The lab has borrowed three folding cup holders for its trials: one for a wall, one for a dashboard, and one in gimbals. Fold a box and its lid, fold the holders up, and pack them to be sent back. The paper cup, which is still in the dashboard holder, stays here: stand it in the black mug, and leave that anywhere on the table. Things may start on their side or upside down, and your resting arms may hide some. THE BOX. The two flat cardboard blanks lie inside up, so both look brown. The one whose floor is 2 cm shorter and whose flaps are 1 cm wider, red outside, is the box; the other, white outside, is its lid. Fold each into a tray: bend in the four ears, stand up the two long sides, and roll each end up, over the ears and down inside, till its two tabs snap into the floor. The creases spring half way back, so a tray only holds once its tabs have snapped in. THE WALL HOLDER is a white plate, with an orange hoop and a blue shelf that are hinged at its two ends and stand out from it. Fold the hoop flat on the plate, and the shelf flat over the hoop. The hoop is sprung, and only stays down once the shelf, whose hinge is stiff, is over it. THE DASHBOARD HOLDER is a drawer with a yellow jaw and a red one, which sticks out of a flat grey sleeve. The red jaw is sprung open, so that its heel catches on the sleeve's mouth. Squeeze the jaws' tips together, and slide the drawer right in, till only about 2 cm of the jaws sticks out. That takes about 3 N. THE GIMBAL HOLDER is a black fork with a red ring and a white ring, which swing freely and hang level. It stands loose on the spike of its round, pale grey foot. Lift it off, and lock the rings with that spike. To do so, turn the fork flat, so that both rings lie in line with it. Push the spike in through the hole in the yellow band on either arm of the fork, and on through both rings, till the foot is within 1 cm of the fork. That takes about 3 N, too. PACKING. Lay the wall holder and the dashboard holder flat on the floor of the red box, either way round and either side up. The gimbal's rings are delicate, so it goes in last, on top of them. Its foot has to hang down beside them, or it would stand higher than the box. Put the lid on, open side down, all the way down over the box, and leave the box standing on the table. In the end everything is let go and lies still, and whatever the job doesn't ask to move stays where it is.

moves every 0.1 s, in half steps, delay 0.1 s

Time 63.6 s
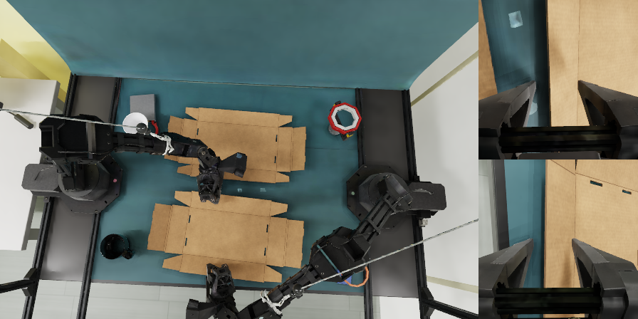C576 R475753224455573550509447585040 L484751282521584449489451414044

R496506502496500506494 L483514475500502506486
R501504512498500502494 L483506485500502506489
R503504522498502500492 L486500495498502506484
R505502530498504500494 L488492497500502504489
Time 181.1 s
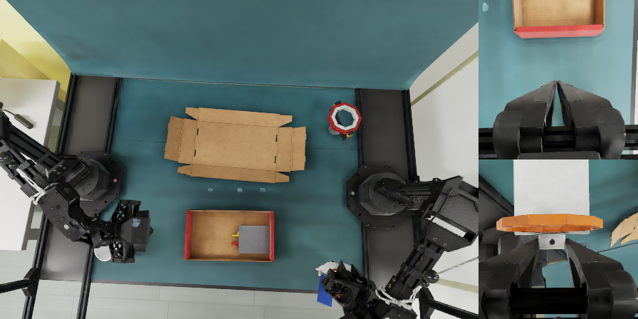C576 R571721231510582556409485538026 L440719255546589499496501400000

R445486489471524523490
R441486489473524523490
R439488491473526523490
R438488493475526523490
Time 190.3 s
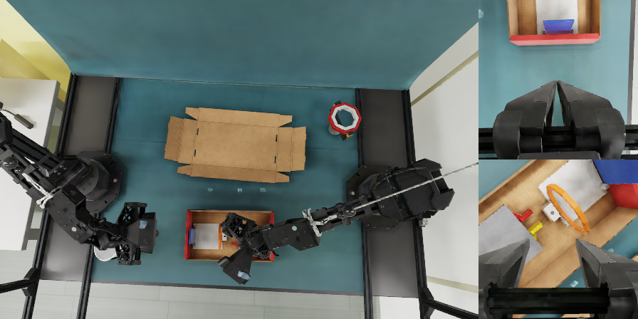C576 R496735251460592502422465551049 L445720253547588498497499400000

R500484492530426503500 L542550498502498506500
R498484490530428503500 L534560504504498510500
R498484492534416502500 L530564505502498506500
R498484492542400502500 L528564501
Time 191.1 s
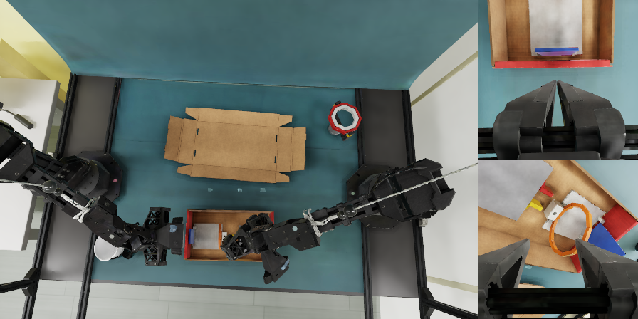C576 R497735251459591501432471433049 L455736251543590500497501400000

R502488494546390502500 L500500506
R502490494546392500500 L500500506
R490488498528432501511 L500500506
R476486503510472500511 L500500504
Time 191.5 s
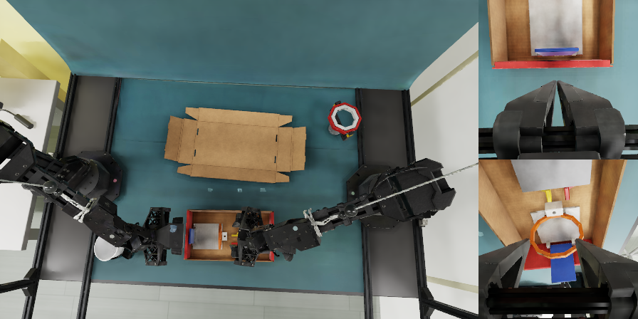C576 R496734251459591501491497400052 L455736251543590500497501400000

R470504503502494500506 L500500504
R474524505 L500500504
R480532503 L500498504
R482526501 L500498506
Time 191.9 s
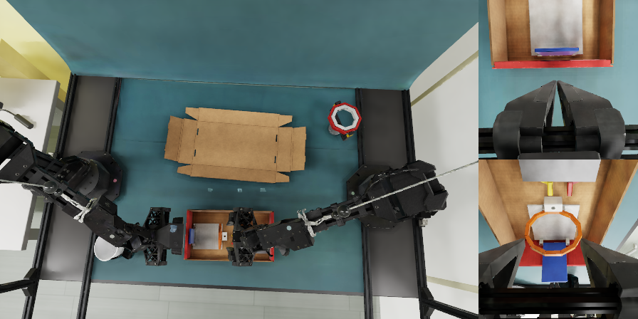C576 R493736251459591500498499400060 L455736252543590500497501400000

R484520503 L500498504
R486518505
R488514505
R488512503 L498498504
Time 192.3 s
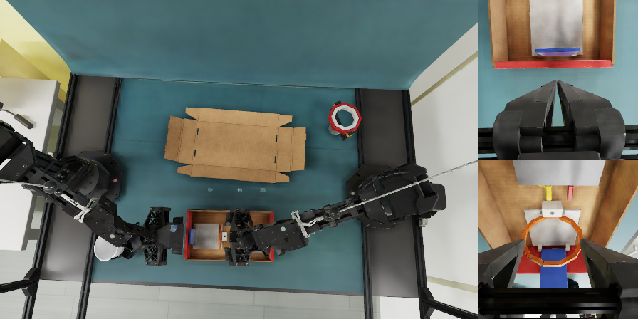C576 R491740250459591500499499400060 L455736252543590500497501400000

R488512503
R488510503
R490506502
R494500504
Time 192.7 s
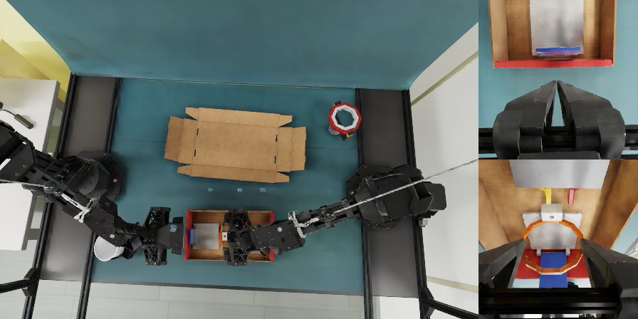C576 R489743250459591500499499400060 L455736252543590500498501400000

R494498502
R496498504
R496498504
R496496502
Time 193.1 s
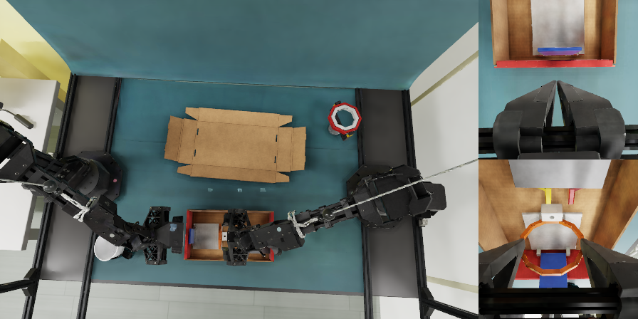C576 R489743250459591500499499400060 L455736252543590500498501400000

R496498504
R496496502
R496498504
R496496504
R496498504
R496498504
R496498504
R484504505
R470510505
R458510504
R452504504
R452510502
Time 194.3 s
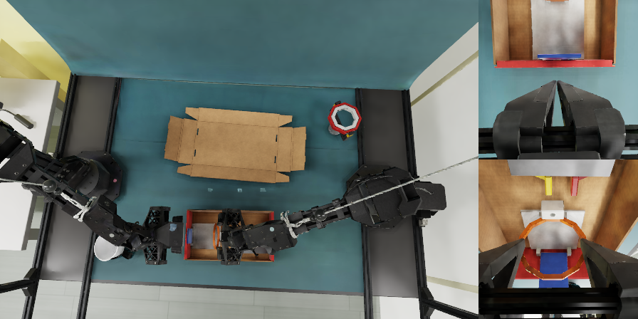C576 R484745251459591500499500400060 L455736252543590500498501400000

R452514504500498502500
R458524502
R464530504
R474526503 L510504498
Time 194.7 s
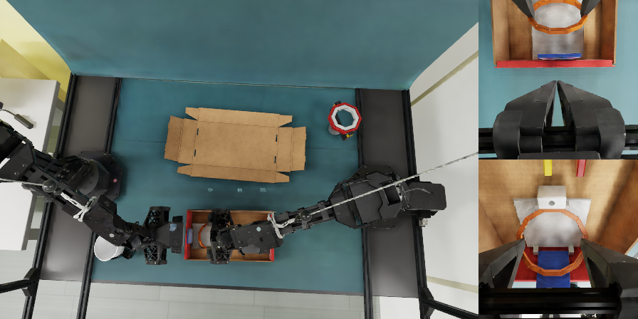C576 R477749251459591500499500400060 L455736252543590500498501400000

R484518501 L518506495
R490514502 L524508495500498500500
R492514502 L528506493
R494508502 L536504492
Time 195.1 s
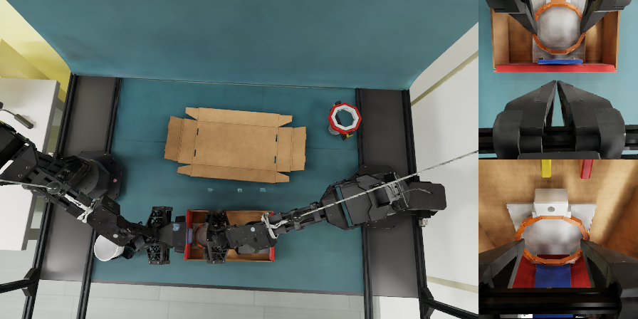C576 R474753251459591500499500400060 L457737252543590500499501400000

R496500500 L542500494
R496494502 L546500494
R496494502 L544500496
R496494502 L544504494
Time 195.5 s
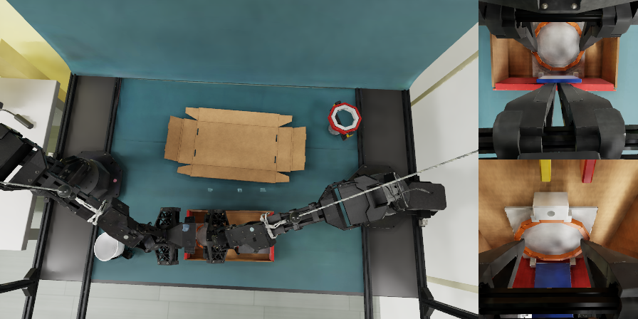C576 R474754251459591500499499400060 L463738252543590501500501400000

R498496502 L546506496
R496494502 L540510496
R498496502 L536510496
R498496502 L528508495
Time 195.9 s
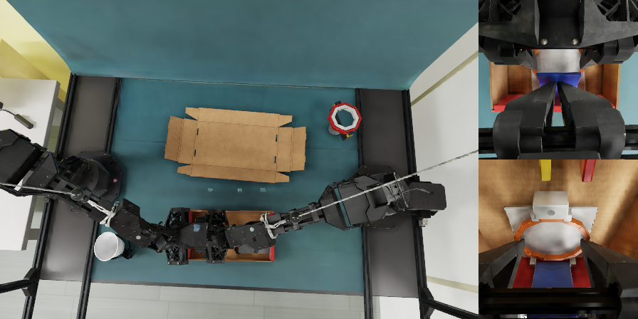C576 R474754251459591500499499400060 L469740252543590501500501400000

R498496502 L522504495
R514478501 L514502495
R530460503 L510498496
R544444502 L508496496
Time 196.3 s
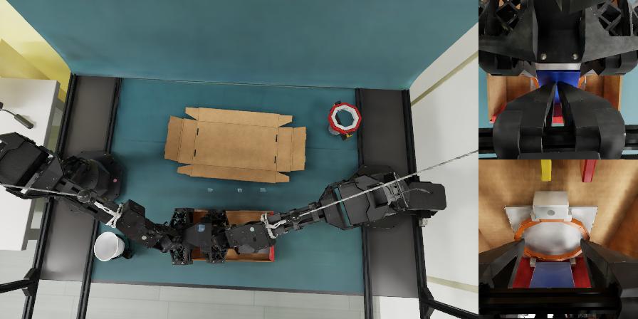C576 R475753251459591500499499400060 L471741252543590501500501400000

R548436500 L508498496
R556432497 L508496496
R562430491 L510494496
R560436489 L508496496
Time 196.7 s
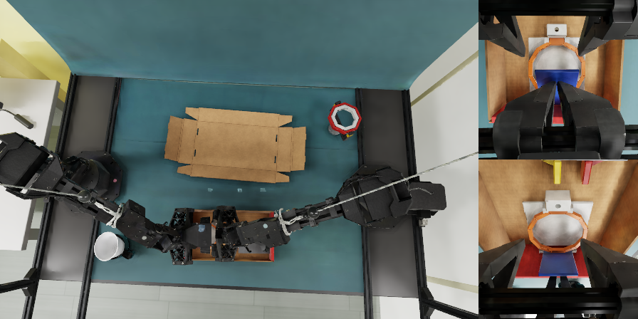C576 R482744253458591500499500400060 L471741252543590501500501400000

R550452490 L508496498
R544464494 L508496496
R542470494 L508496498
R538474492 L508498498
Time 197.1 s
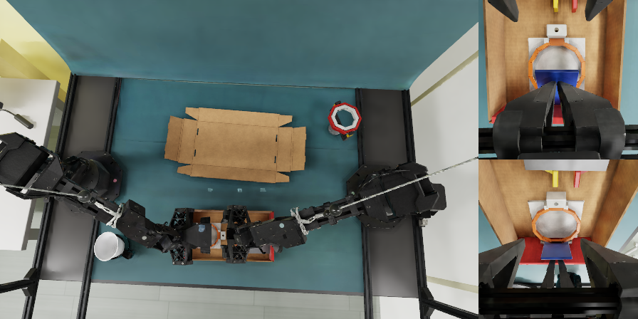C576 R489736252458591500499499400060 L471741252543590501500501400000

R534478492 L508496498
R530482493 L508496498
R526484493 L508496496
R524488493 L506498498
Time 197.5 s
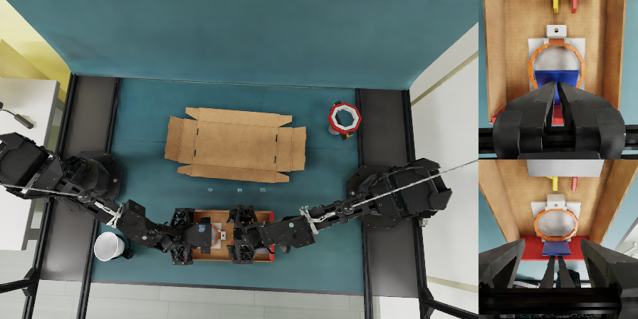C576 R493732252458591500499499400060 L472741251543590501500501400000

R524488493 L504498498
R526490495
R522490493
R516494493
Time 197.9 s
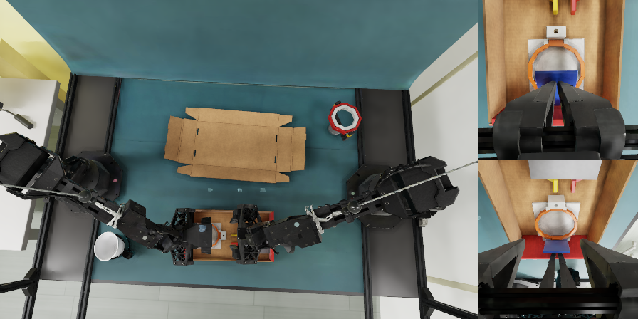C576 R496731252458591500499499400060 L472741251543590500500501400000

R514498493
R512500493
R510500494
R510500494
R510500494
R510500494
R510500494
R510500494
R510500494
R510500494
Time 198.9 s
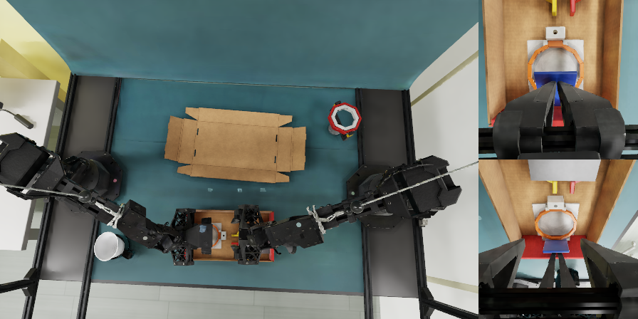C576 R496730252458591500499499400060 L472740251543590500499501400000

R508500496
R508500498
R506500498
R506500498
R506500498
R506500498
R506500498
R506500496
R504500496
hold
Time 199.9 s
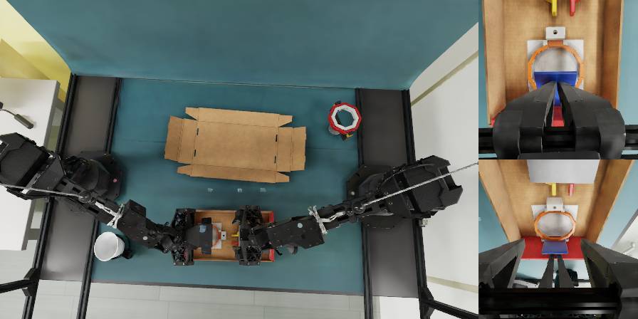C576 R497730251458591500500499400060 L472740251543590500499501400000

hold
hold
R522484499 L508514500
R538472500 L516526499
R532474498 L514522503
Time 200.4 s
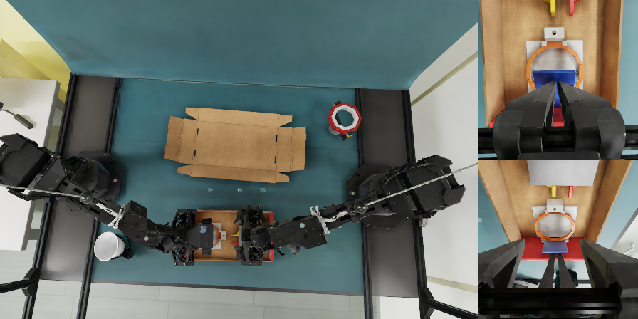C576 R499729251458591500499499400060 L473742251543590500499501400000

R516488499 L516524505
R506500502 L518530505
L514524505
L510522505
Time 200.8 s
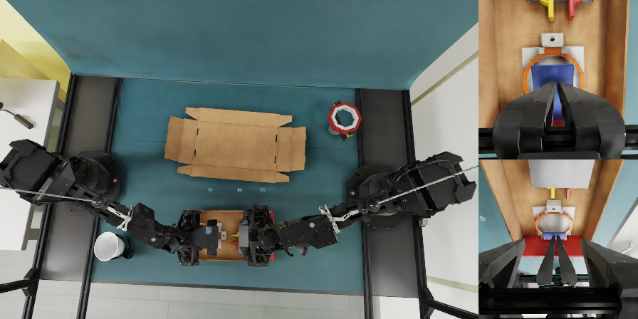C576 R502726251458591499500499400060 L476747250543590500498501400000

L508520506
R502504500 L508520506
L506514506
L504512506
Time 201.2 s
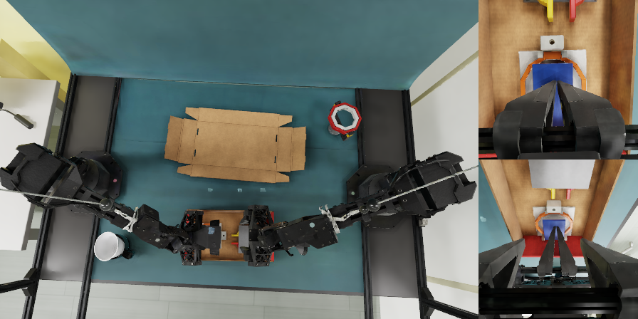C576 R503726251458591500500499400060 L477750250543590500498501400000

L502514506
L502516506
L498518508
L495520510
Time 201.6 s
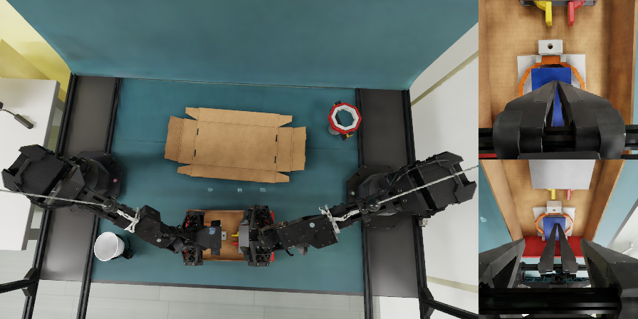C576 R503726251458591500500499400060 L478751250545589499498500400000

L493522510
L491522510
L491522510502498506500
L491520512502496506500
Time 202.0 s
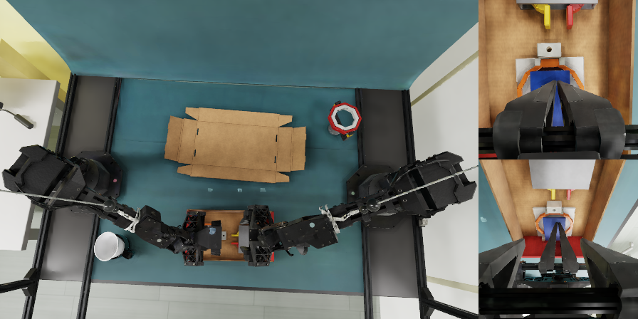C576 R503726251458591500500499400060 L479751249546589499498500400000

L489520513502498506500
L489522513504498506500
L489522513502496506500
L489520513502498506500
L489520513502498506500
L489520513504498506500
L489520513502496506500
L489520513502496506500
L489520513502498506500
L489520513502498506500
L489520513502496506500
L489520513504498506500
R501494516496512500500 L483492513504498506500
R501486530492522500500 L479462513502498506500
R500482538490526502500 L479444511502498506500
R500482548490530502500 L484420505
R502484550490532502500 L486412501
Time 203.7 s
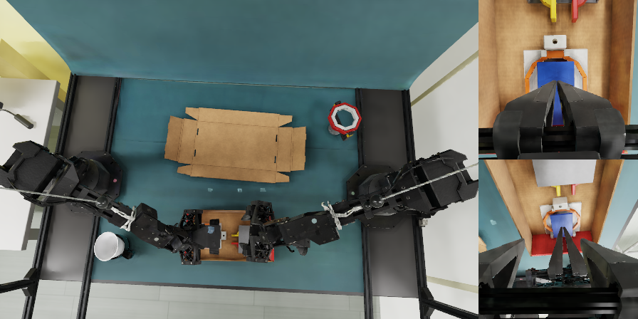C576 R503724255457590500488495401060 L476746251542591501499502400000

R502482546490530502500 L488412499
R504482546490530502500 L488414497
R506484546490530502500 L486410497
R506486544490530500500 L488414497
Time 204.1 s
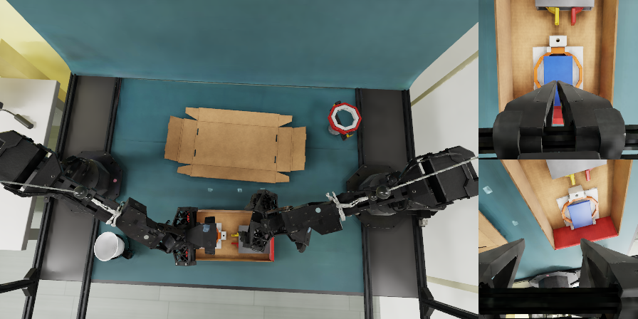C576 R504721262456590503471488405060 L474732252542591501499502400000

R508484550488534503500 L492438508494512498514
R511482556486540503500 L497460522488524499510
R513480561486542505500 L502474538484530495518
R517482561486542503500 L502484550484528495511
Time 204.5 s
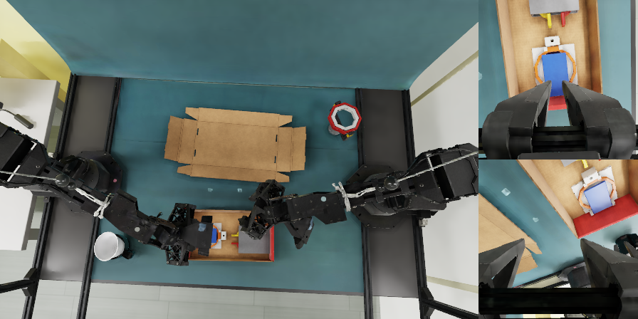C576 R505718270455589505451480415060 L473723253542590493487498401013

R517484559484544503500 L501488554485526489519
R519484559484544505500 L499494554485526487514
R521486557484544505500 L497502566489524481523
R521486555484542505500 L494510576491520476517
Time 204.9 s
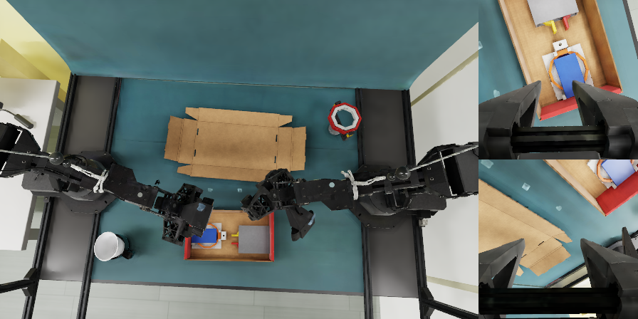C576 R509714279454588509432471433060 L474721262546586477465494406037

R514494537490528500500 L493510554493508484509
R514496533492526500495 L491518553497502488516
R516498535490528500495 L483530557501504488515
R516496535490528502500 L483532563503502488508
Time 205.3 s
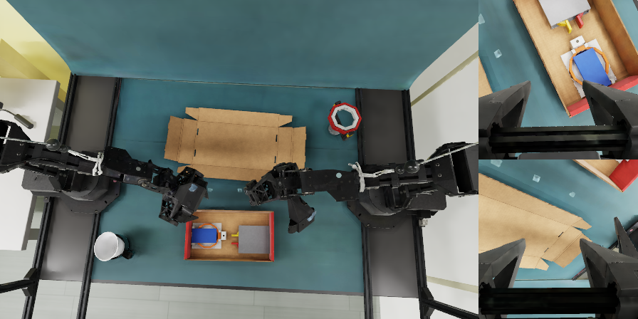C576 R511712286454588511421466449057 L474723272552580471455498411060

R520494543488534505500 L490520543500496492500
R524494547486540505500 L493510516
R526494549484544505500 L492506502
R529494551484544505500 L492506500
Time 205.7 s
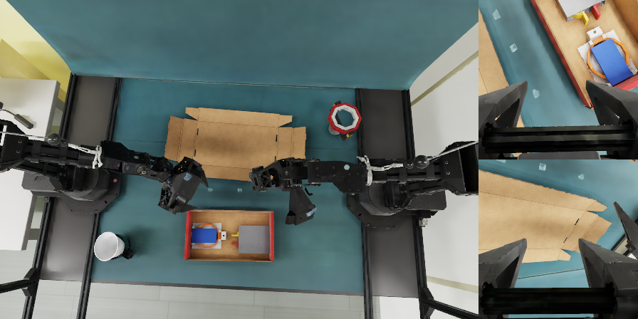C576 R515710292454588514414460470055 L473726279557578472455501411064

R532496548484544505500 L492504500
R532496548484544505500 L492504500
R532498544484544505500 L494504500
R532498544484544505500 L494504500
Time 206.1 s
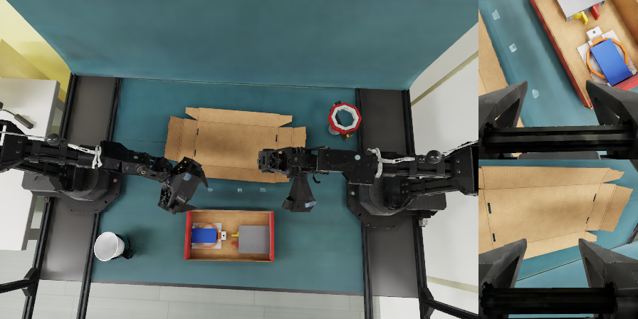C576 R521708300455587518411454497055 L473726279557578472455501411064

R534500542484544505500 L494506500
R536500540484542505500 L494506500
R523504527490528502500 L492504500
R521504523490526502500 L494504502
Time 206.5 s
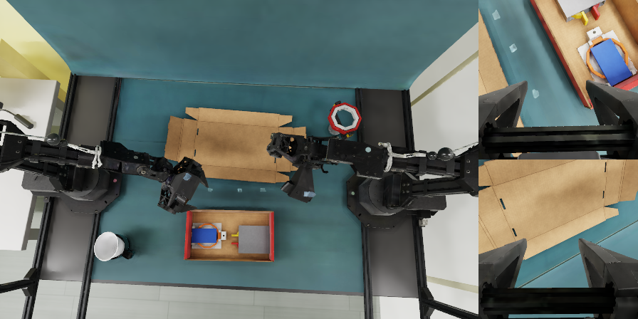C576 R527707307456587522415452523055 L473726279557577472455501411064

R521506523490526502500 L492504500
R521506525490528502500 L492506500
R515506517492520500500 L492506500
R513508513494516500500 L492506500
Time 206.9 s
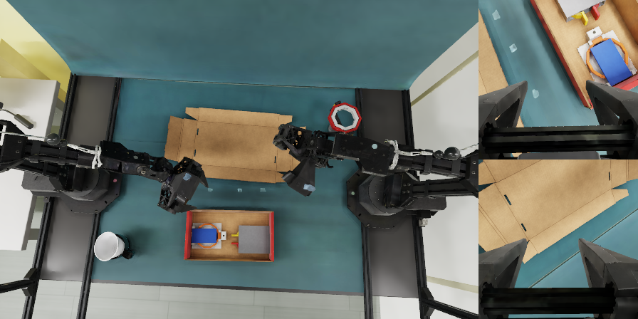C576 R530706310457587524421451537055 L473726279557577472455501411064

R513508513494516500500 L494504500
R513508515494518502500 L494504500
R513508517494518502500 L494504500
R513508515494516500500 L494504500
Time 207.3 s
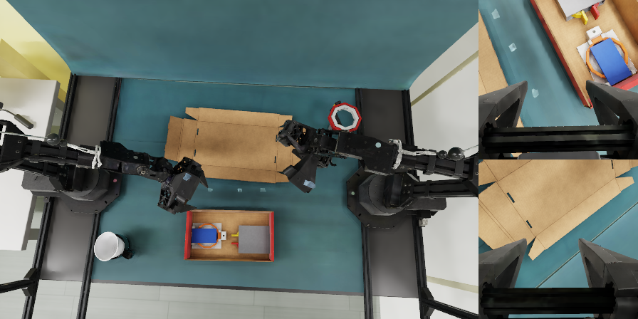C576 R533706311458587525425451546055 L473726279557578472455501411064

R511506515494514500500 L496504500
R505508512494510500500 L496502500
R500508508496506500500 L496502500
R500508504 L496502502
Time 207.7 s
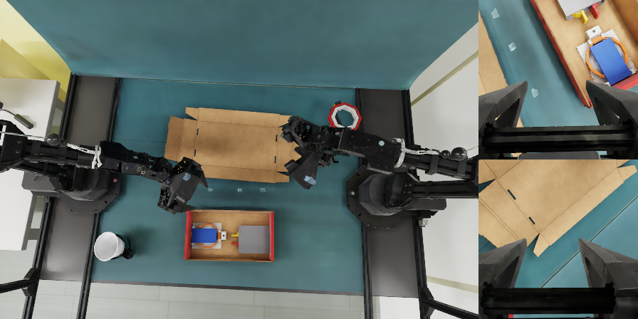C576 R534706313458587525429451551055 L473726279556578472455501411064

R498506502 L496502500
R498506504 L496502500
R498508504 L496502500
R498508504 L496502500
R498508504 L496502500
R498506504
R498508504
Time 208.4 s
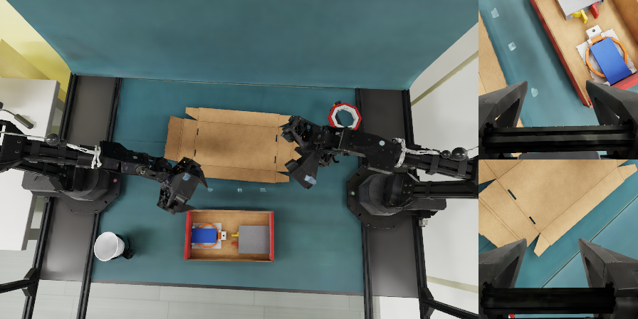C576 R535706313458587525429451551055 L472726279556578472455501411064

R496508504
R498508504
R496508504
R513508513492518500495
R527508523488534503495
R537508528486544505500
R540510530486544507500
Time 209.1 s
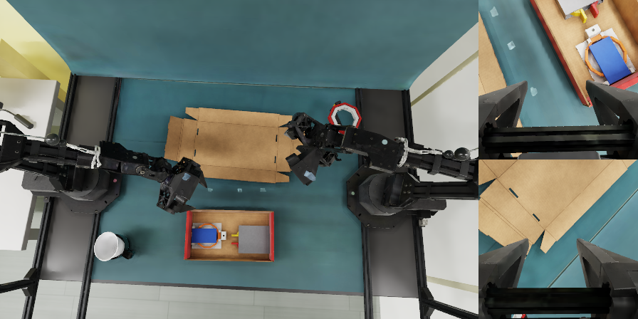C576 R537706315460588527437452562051 L472726278556578472455500411064

R541512528484544507500
R541514528484544505500
R541514524484544505500
R541514522484544507500
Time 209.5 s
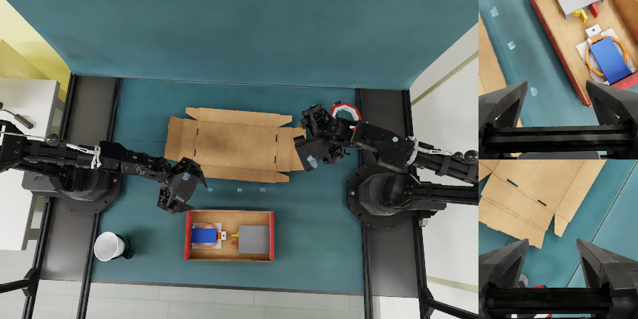C576 R545707320462588530459456579051 L472726279556578472455500411064

R543514520484544507500
R541514520486544507500
R543518516484544505500
R541518516486544505500
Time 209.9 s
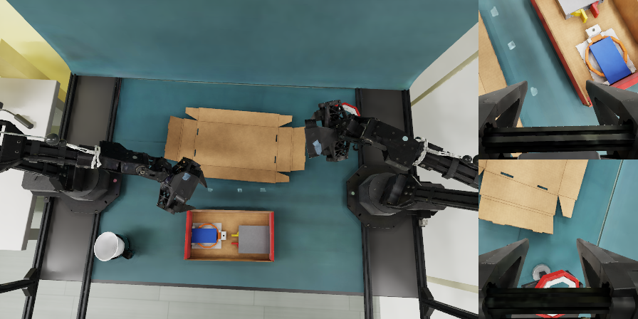C576 R552708322466588532484461591051 L472726279556578472455500411064

R543520516486544507500
R541520514486544507500
R543520512486544507495
R543522510484546505495
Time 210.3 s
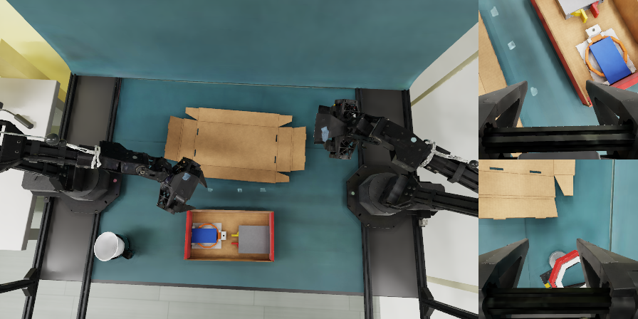C576 R560709325469589534511468594050 L472726279556578472455500411064

R542522508484544505500
R540524508486544505500
R540524506486544507500
R540526504486544507500
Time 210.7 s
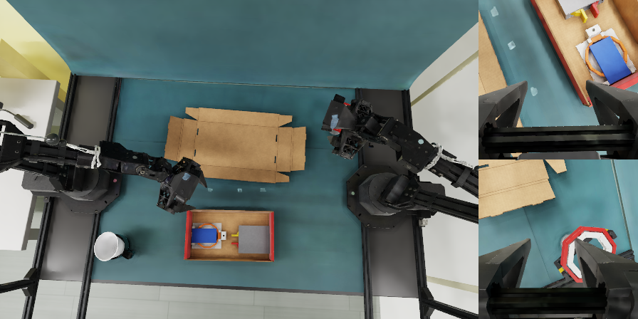C576 R568712325474590535538477590046 L472726279556578472455500411064

R542526502486544505500
R540526500486546505500
R540528498486544505500
R540528498486544505500
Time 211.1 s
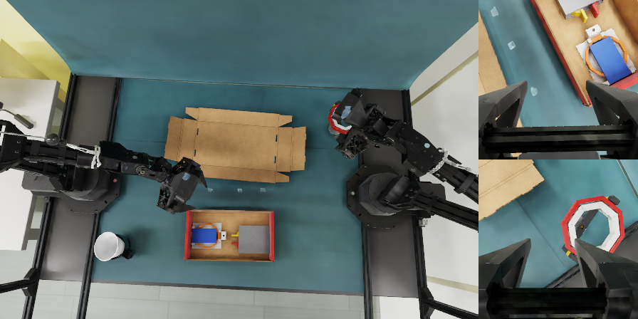C576 R575715325478591535562486577046 L472726279556578472455500411064

R540528498486544505500
R540528496486544505500
R526522499490530502500
R522520497492526502500
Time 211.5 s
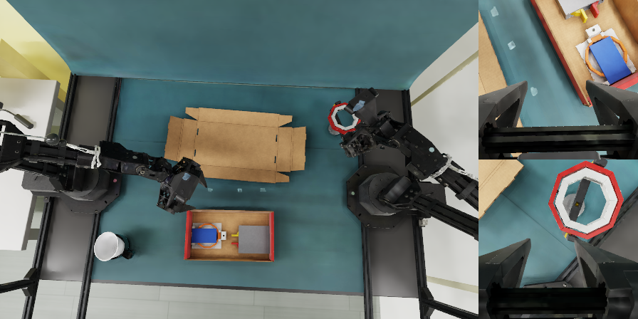C576 R582718324482592534580493559046 L472726279556578472455500411064

R522520497492526502500
R524522497490528500500
R516518499492518500500
R512516499494516500500
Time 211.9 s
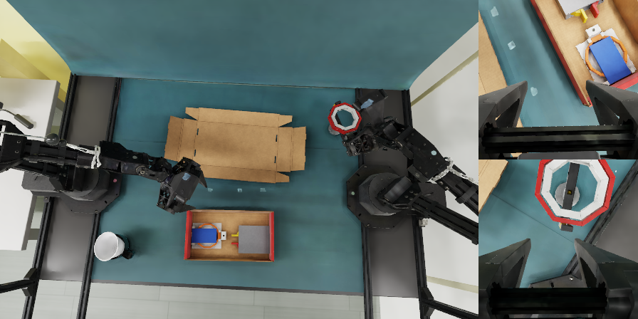C576 R585720323484593534588498547046 L472726279556578472455500411064

R512514499494516500500
R514518497492518498500
R516518497492518498500
R516518497492518500500
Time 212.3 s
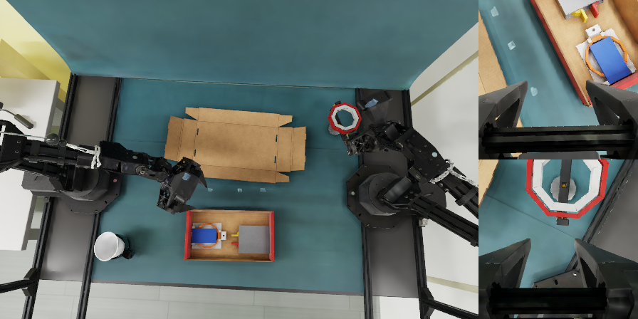C576 R587722323486593533592500538046 L472726279556578472455500411064

R512514499494514498500
R506510502496508498500
R502508502
R502508502
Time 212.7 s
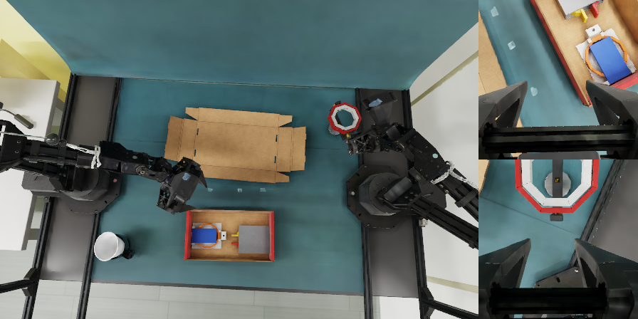C576 R589722322487593533595502532046 L472726279556578472455500411064

R502508502
R500508502
R500508502
R500508502
R502508502
R500508504
R502508502
R500508502
R500508504
R502508502
R502508502
R499528512
R497544522
R497550524496502496500
R499540520496502496500
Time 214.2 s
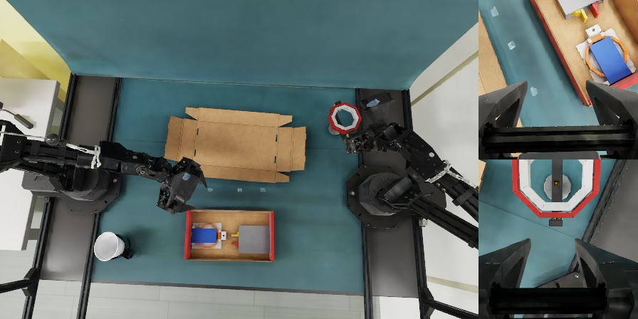C576 R589726324487593533595502532046 L472726279556578472455500411064

R499536514
R499534512
R498532508
R500524506
